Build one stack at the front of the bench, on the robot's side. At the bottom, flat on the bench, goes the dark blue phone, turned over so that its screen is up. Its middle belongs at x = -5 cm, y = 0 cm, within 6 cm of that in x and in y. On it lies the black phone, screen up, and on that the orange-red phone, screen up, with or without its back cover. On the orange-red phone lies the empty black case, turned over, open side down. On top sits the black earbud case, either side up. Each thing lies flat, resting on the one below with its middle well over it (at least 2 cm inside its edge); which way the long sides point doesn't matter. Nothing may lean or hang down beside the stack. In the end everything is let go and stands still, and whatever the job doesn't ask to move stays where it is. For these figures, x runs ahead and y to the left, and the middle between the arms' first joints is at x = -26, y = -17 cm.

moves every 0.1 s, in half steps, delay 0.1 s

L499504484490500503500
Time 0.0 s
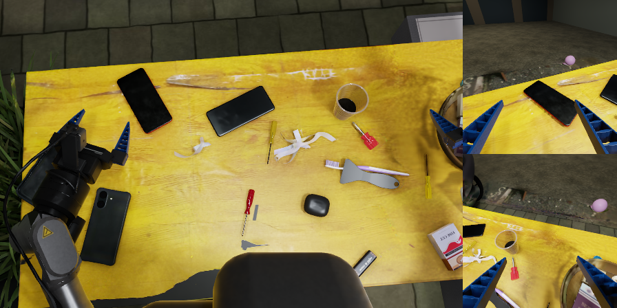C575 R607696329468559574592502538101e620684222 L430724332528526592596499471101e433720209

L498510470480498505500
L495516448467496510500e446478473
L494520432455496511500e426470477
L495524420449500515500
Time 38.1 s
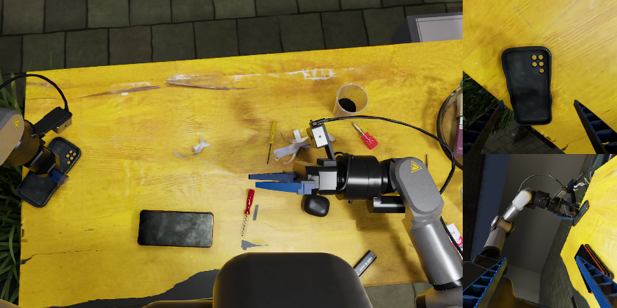C575 R508702291400493498493594533100e601705233 L393741308499600500584500446100e391641251

L486516505
L494504500
L500500500
hold
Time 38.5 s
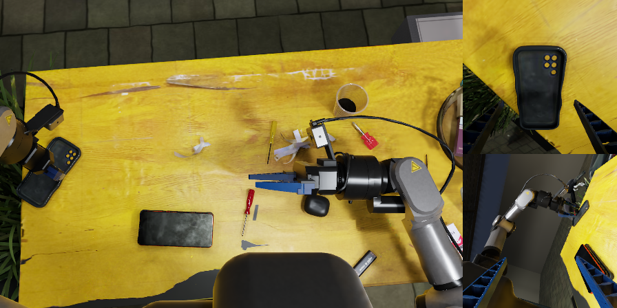C575 R508702291400493498493594533100e601705233 L390743309500600501586500449100e391643253

L502520500
L502538502498502500500
L500542498
L500536498
L500526496
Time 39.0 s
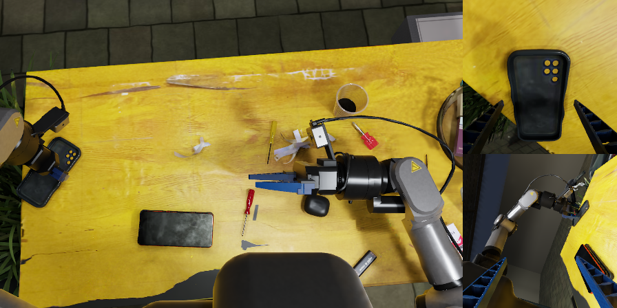C575 R508702291400493498493594533100e601705233 L391749310500600500586500448100e392646255

L498518496
L498510500500500500460
L498506500500500500460
L500502498500500500460
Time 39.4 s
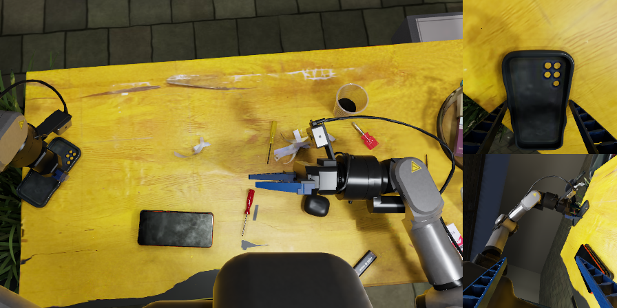C575 R508702291400493498493594533100e601705233 L391752309500600500586500448080e392648256

L498500498500500500460
L498500498500500500460
L498500498500500500460
L498500498
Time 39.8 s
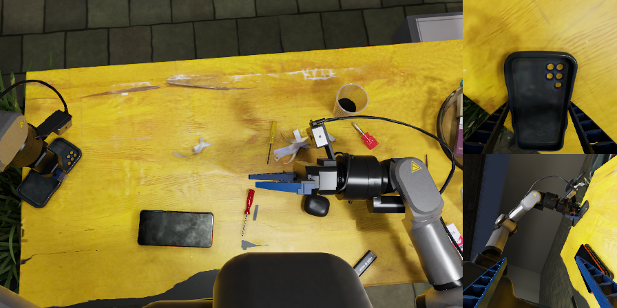C575 R508702291400493498493594533100e601705233 L391753309500600500585500448080e392648256

L500498500
L500492500
L500488500
L500490502
L500496504
L500498504
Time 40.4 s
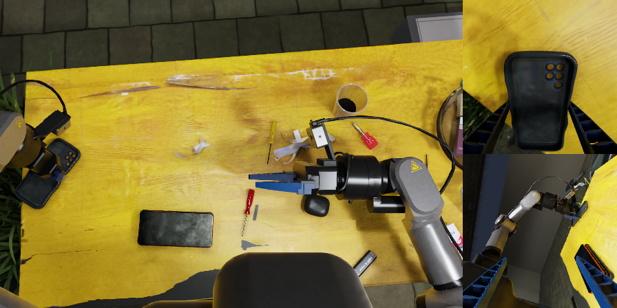C575 R508702291400493498493594533100e601705233 L391751309500600500586500448080e392647255

L502496504
L502498504
L502498504
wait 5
L500484500
L500470500
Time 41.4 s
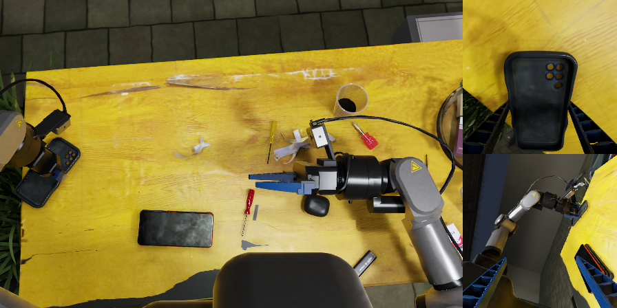C575 R508702291400493498493594533100e601705233 L391751309500600500585500448080e392647255

L522448499501496488490
L548436495500494476490
L580434493501490460490
L602438489503488448490
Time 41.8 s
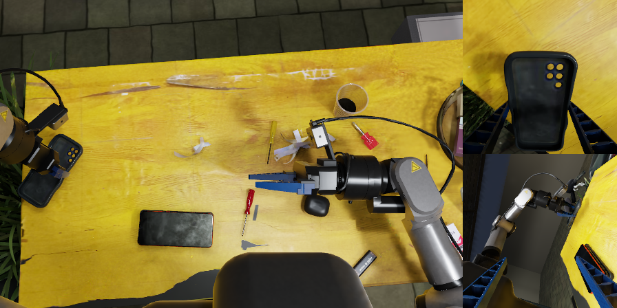C575 R508702291400493498493594533100e601705233 L402738308518598500586484451080e390643251

L605444485500486444490
L605450481498486444490
L605456481500488446490
L605458483500488446490
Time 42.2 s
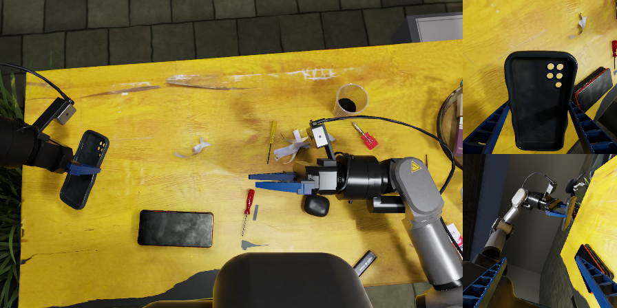C575 R508702291400493498493594533100e601705233 L422728306553585504578454458080e388642246

L605460483498488444490
L605462481498486444490e489528479
L603464481498486444490e489534481
L603464479498488444490
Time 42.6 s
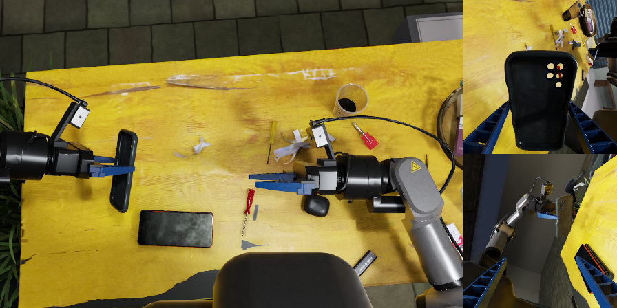C575 R508702291400493498493594533100e601705233 L446718303582556510555426463080e386645242

R486504505 L605466481496488446490
R473510512 L603464481496488446490
R443516522 L589470484497490452490
R420520527 L575476485495492460490
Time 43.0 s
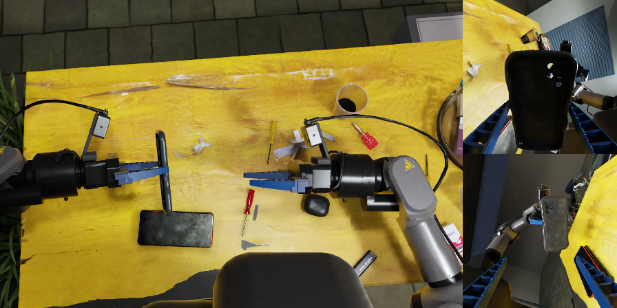C575 R504704293400493498493594532100e598706235 L468709300596520517525409466080e385654241

R401512515 L555482490498494470490
R396508503 L542488491499496478490e504546494
R413502492 L522496497497496490490e501528492
R435500488 L506500498
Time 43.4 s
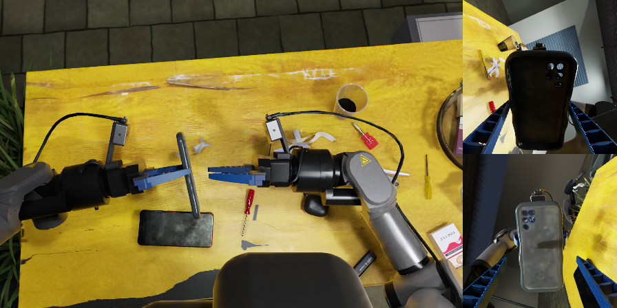C575 R485707296400493499493594532100e589710241 L479706298598501521508406467080e386663242

R457498491
R471498492
R486498497500500500460
R494498498500500500460
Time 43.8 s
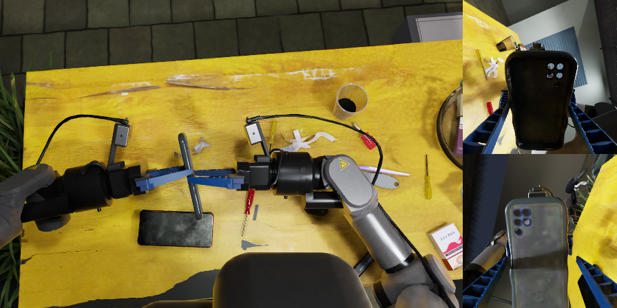C575 R477707294400493498493594532093e584712242 L479705298598500521507406467080e386664241

R498500500500500500460
R498502500500500498460
R498502500500500498460
R500502500500500500460
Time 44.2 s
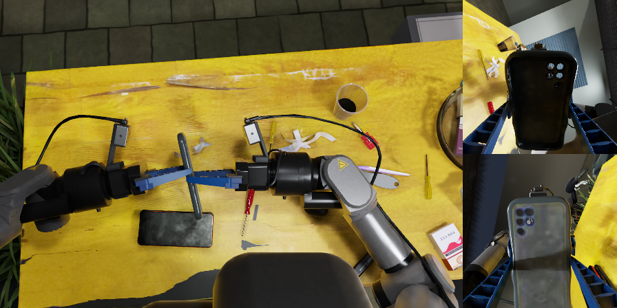C575 R477706294400493498493595532081e584712242 L479706298598501522508406468080e386663241

hold
hold
hold
hold
L500500500500500498522
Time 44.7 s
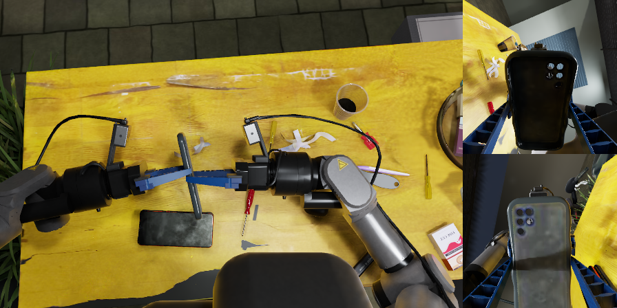C575 R477706294400493498493594532081e584712242 L479706298598501522508406468080e386663241

L500500498500500498522
L500500500500500500518
R500496498
R500496498 L474502496
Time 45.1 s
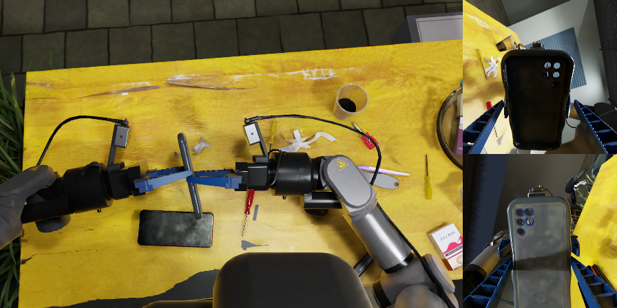C575 R477707294400493498493594532081e584712243 L479706298598500522507405468100e385663240

R500496498 L449500491
R498502496508494495490 L416500497
R495508492515488489490 L394496503
R493516488525480482490 L397490521
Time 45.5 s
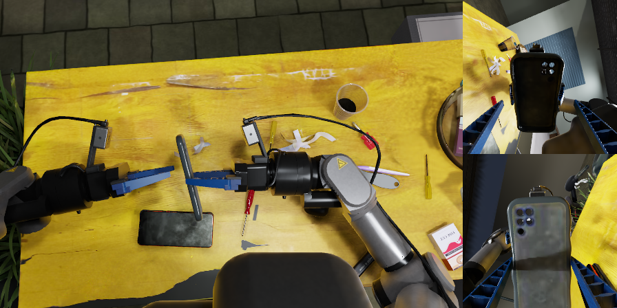C575 R476707293400495495494594535081e584711244 L467704297598499521506406468100e385661239

R493520484531474478490 L412486536
R491522483536472476490 L436484536
R489524483540470473490 L456486531e505520510
R489524481540468473490 L479492517e502518502
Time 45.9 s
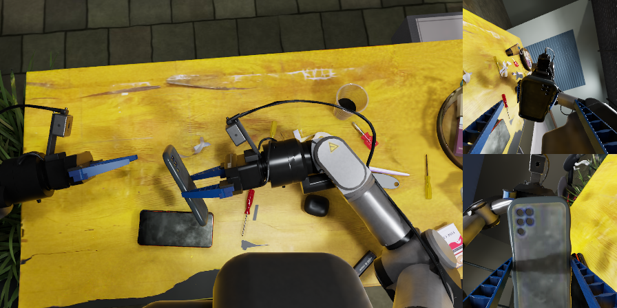C575 R475712289404514478500584555081e583705255 L450701303598500522507405468100e385660240

R491522483540468473490 L492498507
R491524483540468471490
R491524483540466471490
R489524481540466473490
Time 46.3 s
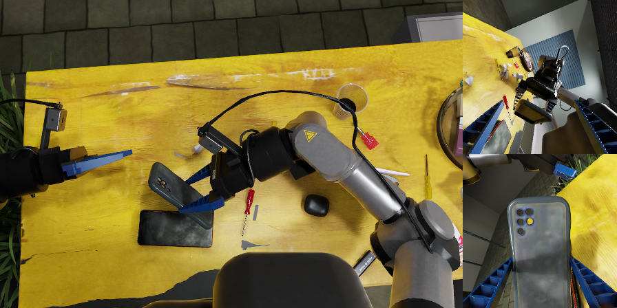C575 R473718285416541464499565576081e579696267 L448700304598500522507406468100e385662240

R489524481540468473490
R491524481540466473490e467438550
R489524481538466473490e463432549
R491526485540468473490
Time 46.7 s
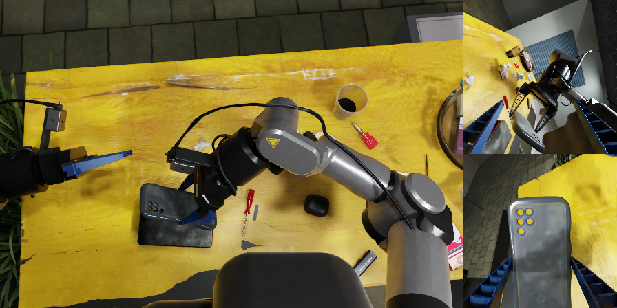C575 R471724281436567462490542590081e572686277 L448701304598500522507406468100e385662240

R491526481540466473490
R491528479540466473490
R489530481540466473490e436432526
R491532483538468473490e433426522
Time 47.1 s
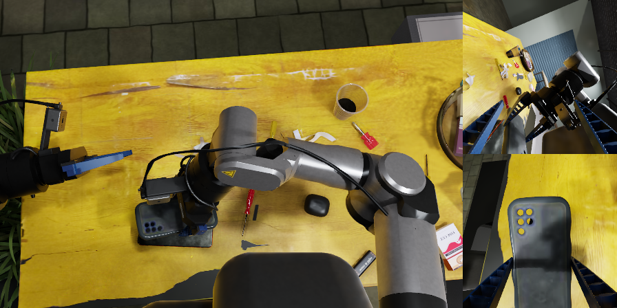C575 R470731277459587471474519595081e560676283 L448701304598500522507406468100e385662240

R493534486538470475490
R493534488531474480490
R495534488523478482490
R496532496513490491490e466466500
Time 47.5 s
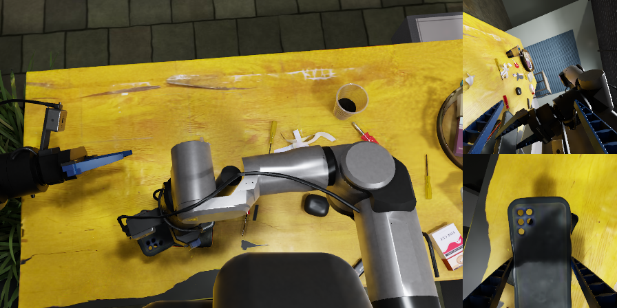C575 R468738274479597487457503590081e548666285 L448701304598500522507406468100e385662240

R498530498506496498490e484468503
R505522510
R502514506
R498506502500500500520 Le500510496
